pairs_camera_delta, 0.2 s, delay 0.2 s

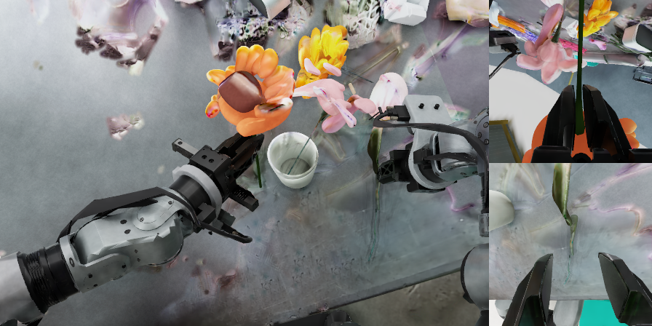R 209 19 778, -18 19 97, 98 5 17, 41. L 10 -30 684, 61 -59 53, -79 -42 44, 8. Camera 854, -6 -23 -97

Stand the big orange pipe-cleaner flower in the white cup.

R: position x=-2 y=-2 z=-2 rotation rx=+0.1 ry=-0.1 rz=+0.1 grip=-1 | L: position x=+19 y=-34 z=+1 rotation rx=+13.9 ry=+10.2 rz=-3.9 grip=-8
